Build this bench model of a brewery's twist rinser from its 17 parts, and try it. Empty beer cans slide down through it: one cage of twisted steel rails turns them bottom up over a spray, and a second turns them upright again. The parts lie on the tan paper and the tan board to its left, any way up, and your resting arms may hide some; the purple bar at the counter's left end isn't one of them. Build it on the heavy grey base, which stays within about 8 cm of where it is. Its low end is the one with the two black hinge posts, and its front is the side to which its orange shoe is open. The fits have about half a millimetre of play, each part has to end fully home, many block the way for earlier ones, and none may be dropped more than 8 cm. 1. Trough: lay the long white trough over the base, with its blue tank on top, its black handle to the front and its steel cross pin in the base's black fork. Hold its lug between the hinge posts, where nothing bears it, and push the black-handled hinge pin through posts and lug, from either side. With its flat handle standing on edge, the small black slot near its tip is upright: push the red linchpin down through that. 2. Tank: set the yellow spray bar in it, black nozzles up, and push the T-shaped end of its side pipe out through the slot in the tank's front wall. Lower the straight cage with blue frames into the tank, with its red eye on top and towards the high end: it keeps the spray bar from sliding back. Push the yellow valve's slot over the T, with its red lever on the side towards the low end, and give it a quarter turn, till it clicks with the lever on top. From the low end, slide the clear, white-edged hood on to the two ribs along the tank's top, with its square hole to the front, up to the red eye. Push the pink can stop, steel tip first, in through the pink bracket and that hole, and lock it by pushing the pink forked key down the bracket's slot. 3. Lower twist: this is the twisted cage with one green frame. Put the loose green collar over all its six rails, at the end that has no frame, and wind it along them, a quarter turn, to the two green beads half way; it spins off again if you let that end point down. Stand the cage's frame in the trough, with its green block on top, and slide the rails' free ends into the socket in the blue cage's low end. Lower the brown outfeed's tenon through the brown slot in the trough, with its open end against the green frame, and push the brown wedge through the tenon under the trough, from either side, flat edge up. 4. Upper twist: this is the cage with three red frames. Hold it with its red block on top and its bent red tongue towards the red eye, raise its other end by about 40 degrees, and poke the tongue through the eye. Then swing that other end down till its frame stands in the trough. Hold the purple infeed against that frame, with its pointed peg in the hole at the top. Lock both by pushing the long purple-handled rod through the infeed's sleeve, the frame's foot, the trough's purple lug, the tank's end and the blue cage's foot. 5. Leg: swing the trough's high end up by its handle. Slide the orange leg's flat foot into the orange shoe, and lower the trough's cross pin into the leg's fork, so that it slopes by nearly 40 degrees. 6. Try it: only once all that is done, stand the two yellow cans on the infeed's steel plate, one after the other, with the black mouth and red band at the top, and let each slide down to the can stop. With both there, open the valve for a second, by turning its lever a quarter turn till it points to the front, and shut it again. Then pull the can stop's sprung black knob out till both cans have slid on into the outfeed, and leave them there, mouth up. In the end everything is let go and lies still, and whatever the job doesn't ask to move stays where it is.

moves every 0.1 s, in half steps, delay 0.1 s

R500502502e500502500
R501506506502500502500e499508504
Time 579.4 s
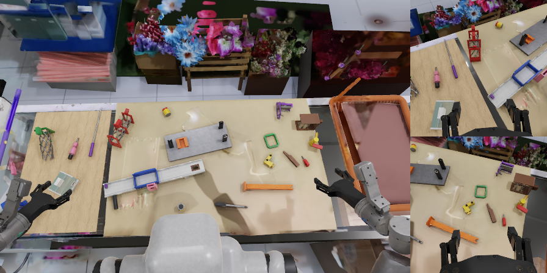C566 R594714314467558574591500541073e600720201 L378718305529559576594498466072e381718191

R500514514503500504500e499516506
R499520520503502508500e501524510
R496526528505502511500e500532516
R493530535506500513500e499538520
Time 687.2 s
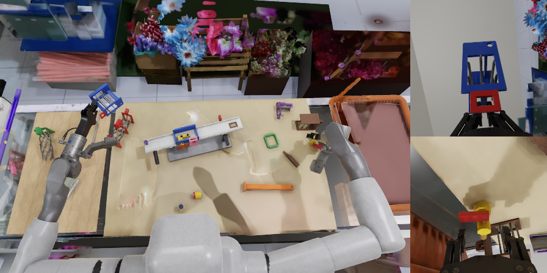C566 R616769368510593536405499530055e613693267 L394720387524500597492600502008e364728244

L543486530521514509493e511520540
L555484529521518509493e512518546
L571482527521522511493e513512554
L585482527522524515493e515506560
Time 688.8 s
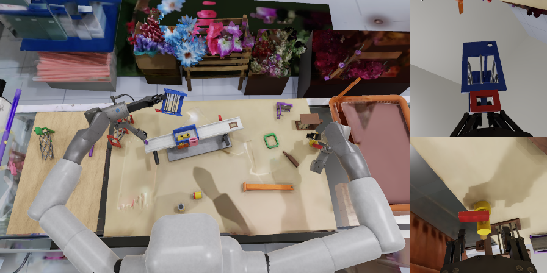C566 R616769368510593536405499530055e613693267 L460719391592508539467568565008e377711288

L499502496502512531493e516444518
L492500497503510527493e514452514
L490498501503506521493e513460510
L490498501500504514493e509470505
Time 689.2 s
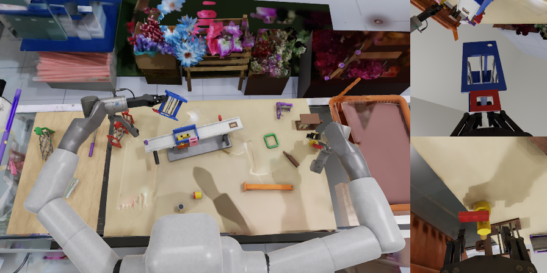C566 R616769368510593536405499530055e613693267 L459720390591526531459559570008e380701291

L492500501501502510493e506484503
Le502494502
hold
hold
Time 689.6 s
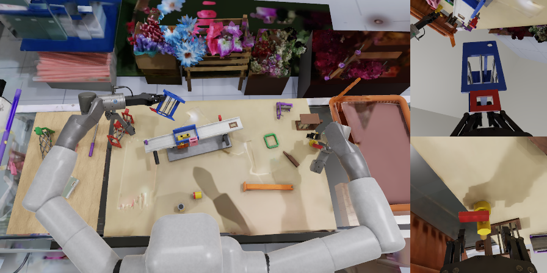C566 R616769368510593536405499530055e613693267 L458720390590531530457556571008e382697292

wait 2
L528502489501508508493e511488509
L582512460508528529493e535456525
L628524426519550557493e566416537
L625538407526558578493e591386532
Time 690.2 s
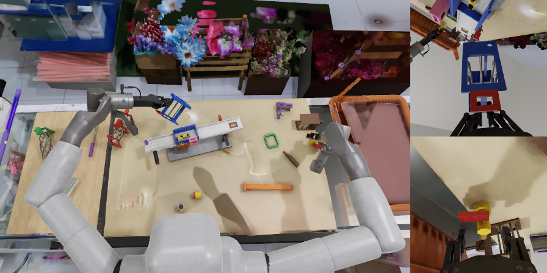C566 R616769368510593536405499530055e613693267 L468723385587545520458546578008e387691295

L577542415528554584493e597374512
L522538440524542578493e591390497
L492522471517524555493e562428490
L491506491507508523493e525470493
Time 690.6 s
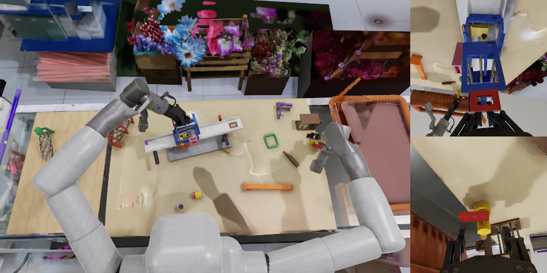C566 R616769368510593536405499530055e613693267 L481731370555583506473511596008e403670298

L496500498
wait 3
L498504500
L498506502
L500508502
L499510504498498500493
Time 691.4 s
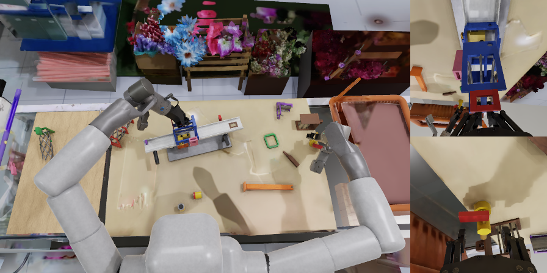C566 R616769368510593536405499530055e613693267 L480732370550586506475508596008e406667297

L499510504
L500506502
L500506500
L500508500
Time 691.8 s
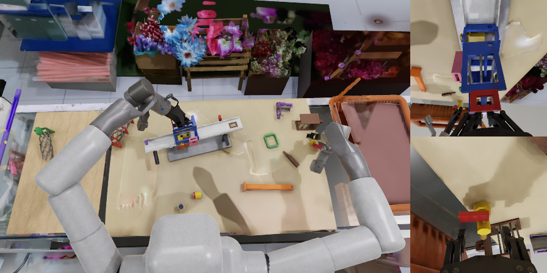C566 R616769368510593536405499530055e613693267 L480733370550586506474508596008e406668298

L500508500
L499506504
L499504506
L499504504
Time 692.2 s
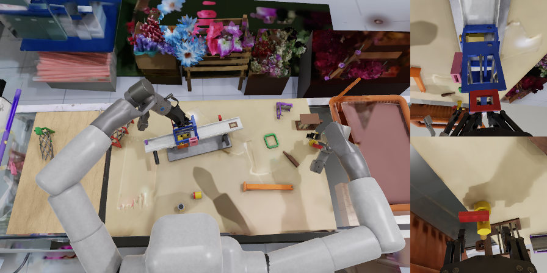C566 R616769368510593536405499530055e613693267 L480733370550586506474509596008e406668298

L500506500502500500493
L500508498504500501493
L501506496506500501493
L502502496506500501493
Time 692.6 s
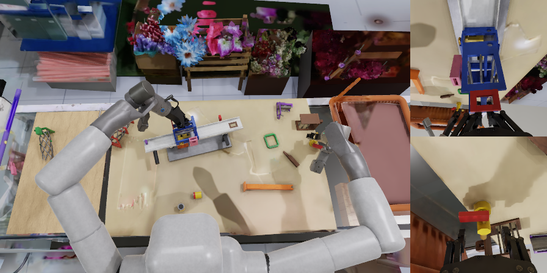C566 R616769368510593536405499530055e613693267 L480735370549587508473507596008e405668298

L502500496506500501493
L502502496
L502502496504502501493
L502502496506502501493
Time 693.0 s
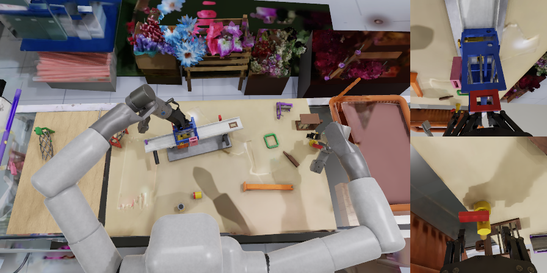C566 R616769368510593536405499530055e613693267 L480736370549587510473503596008e404668296

L504502497506500501493
L504500499
L502500498
L502502500
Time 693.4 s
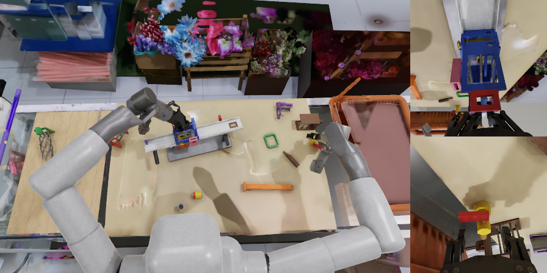C566 R616769368510593536405499530055e613693267 L480736369548587513474500596008e403668296

L502504500
L502506500
L502508498
L502508498
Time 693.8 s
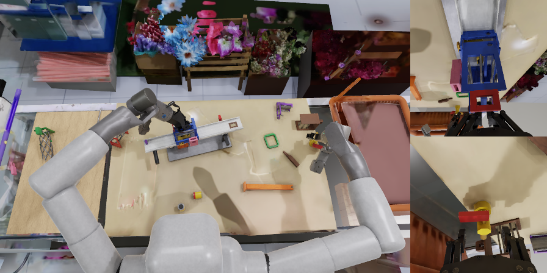C566 R616769368510593536405499530055e613693267 L480737369548587513473500596008e402668296

L502508500
L502508500
L502508500
L502508500
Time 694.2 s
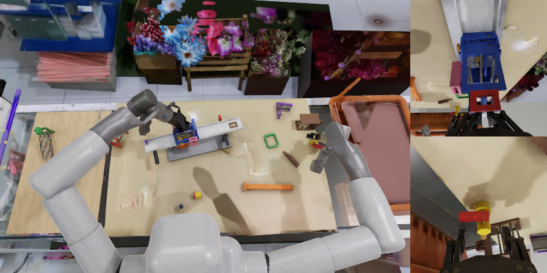C566 R616769368510593536405499530055e613693267 L480738369548587513474500596008e402668296

L500508500
L500506498
L500508500
L500510500
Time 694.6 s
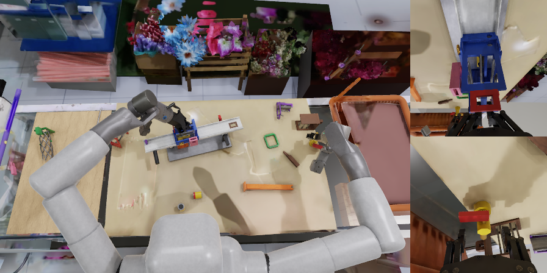C566 R616769368510593536405499530055e613693267 L480739369548587513474500596008e402669296

L500510500
L500510500
L500510500
L500510500
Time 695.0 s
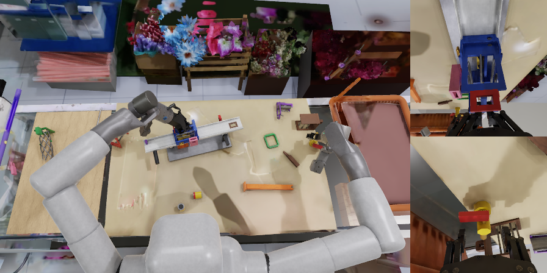C566 R616769368510593536405499530055e613693267 L480741369548587513474500596008e402669297

L500510500
L500510500
L498510500
L498510500
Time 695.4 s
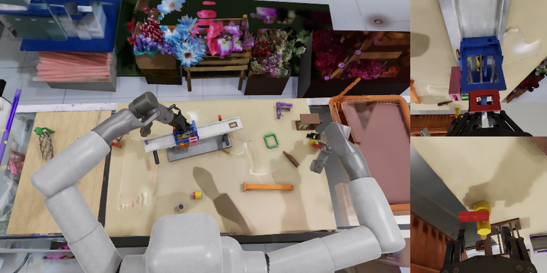C566 R616769368510593536405499530055e613693267 L480742369548587513474500596008e402670297

L500508500
L500506500
L500504500
L500504500
L500504500
L500504498
L500504498
hold
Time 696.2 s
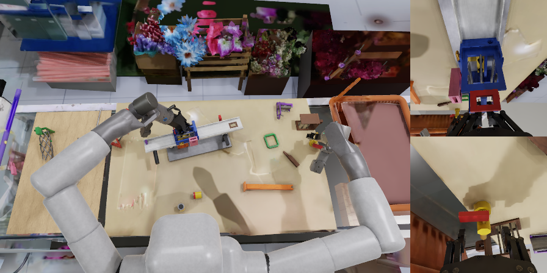C566 R616769368510593536405499530055e613693267 L480743369548586513474500596008e402670297

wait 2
L500504498500500500530
L500504498500500500530
L500500500500500500523
L500498502500500500506
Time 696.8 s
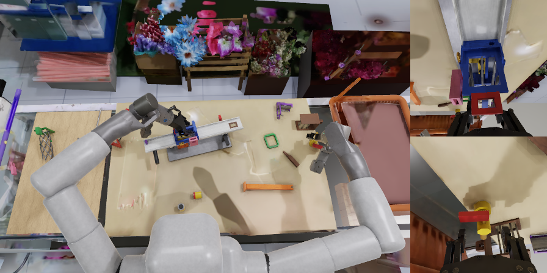C566 R616769368510593536405499530055e613693267 L480743369548587513474500596034e401670297

hold
hold
hold
L488476498
L478456495
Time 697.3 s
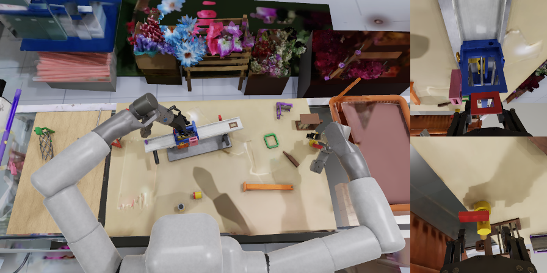C566 R616769368510593536405499530055e613693267 L480743369548587512474501597037e401670297

L484464502
L494486503
hold
hold
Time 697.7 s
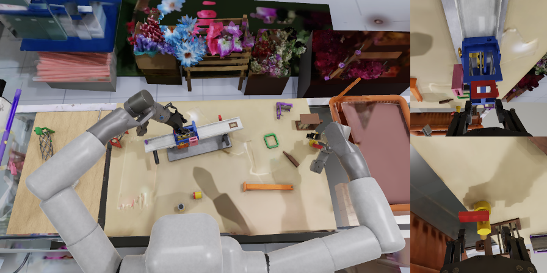C566 R616769368510593536405499530055e613693267 L478738368548587513474500596037e400668295

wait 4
R500506500500500500493
R500510502500500500493
R500510500500500498495
R502510498
R500510498
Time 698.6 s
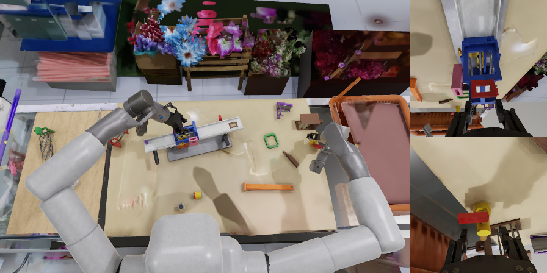C566 R616770368511592537405499530049e613693267 L478738369548587513474500596037e400668295

R500512498
R500510498
R500510498
R500510500
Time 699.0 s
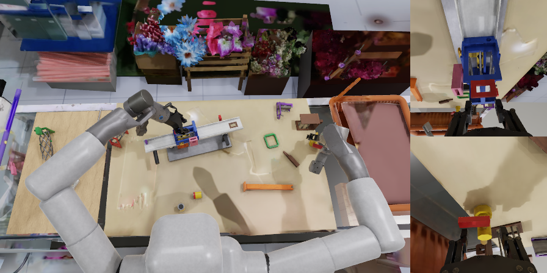C566 R616772368511592537405499530048e613694267 L478738369548587513474500596037e400668295

R500510500
R500508498
R500508498
R500510498
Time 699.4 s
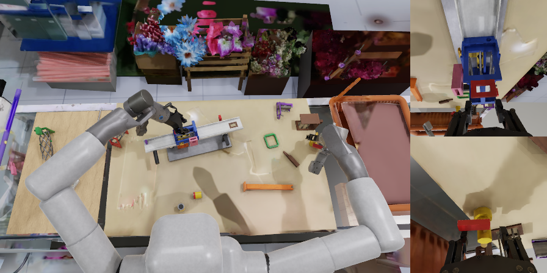C566 R616773368511592537405499530048e613694267 L478738369548587513474500596037e400668295

R500510498
R500510498
R500508500
R500506500
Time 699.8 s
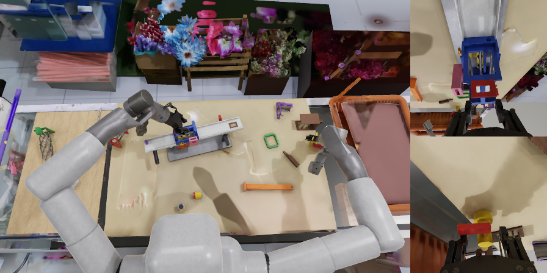C566 R616774368511592537405499530048e613694267 L478738369548587513474500596037e400668295

hold
hold
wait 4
R500500500500500500460
R500500500500500500460
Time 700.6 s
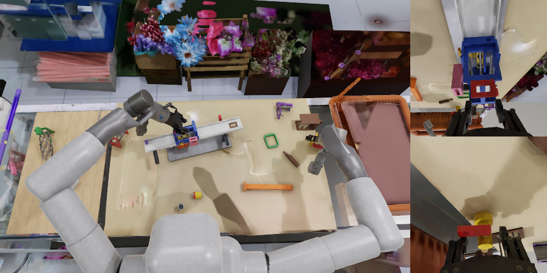C566 R616775368511592537405499530042e613694267 L478738369548587513474500596037e400668295

R500500500500500500465
R500500500500500500481
R500500500500500500481
R500500500500500500481
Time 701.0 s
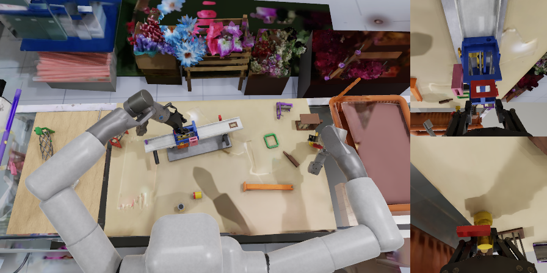C566 R616775368511592537405499530020e613694267 L478738369548587513474500596037e400668295

R500464500
R500430500
R497406508
R497406506
R499442506
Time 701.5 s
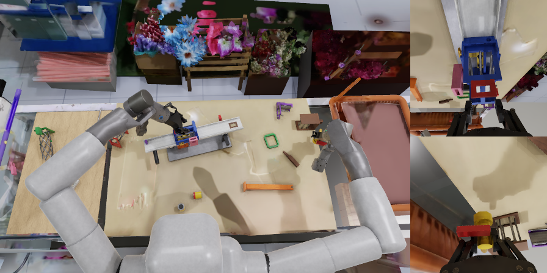C566 R616762367511593536405500530020e613692266 L478738369548587513474500596037e400668295

R501478506
hold
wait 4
R492500501499500504490e500500502
R468508500499498510490e500500502
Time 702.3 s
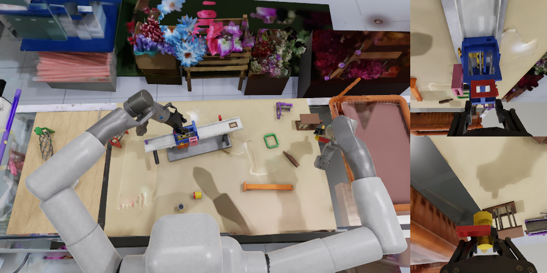C566 R616758368511592537405499530020e613692266 L478738369548587513474500596037e400668295

R434520500499496520490e500502502
R402530498500494530490e500506500
R376536490497494538490e502508500
R355534484496494546490e502510500
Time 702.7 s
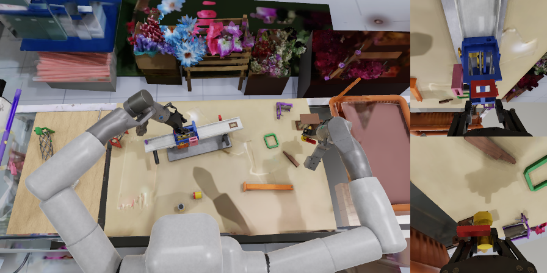C566 R600761368493593537406481528020e613692266 L478738369548587513474500596037e400668295

R336526477495496554490e502510500
R327518468492500560490e502512500
R324506459488502561490e502512500
R327494452484506564490e502514500
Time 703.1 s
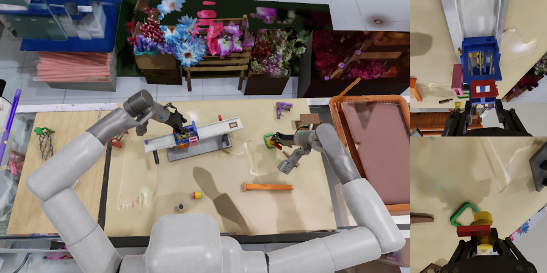C566 R565765363455583534421445528020e613694266 L478738369548587513474500596037e400668295

R333478453481512568490e502514498
R349468455477516568490e502514498
R367464455472518565490e502514498
R386462461468522560490e502514498
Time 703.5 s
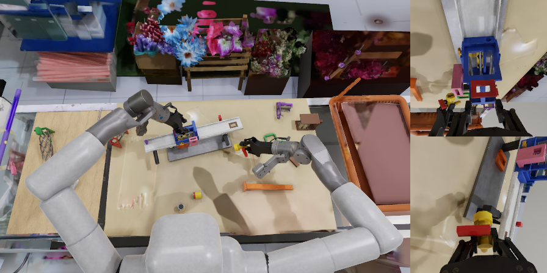C566 R531758355422555531461419544020e614697266 L478738369548587513474500596037e400668295

R405464470465526556490e502514496
R425470474461528552490e502512496
R442482479460530545490e502512496
R456494480459530539490e502510496
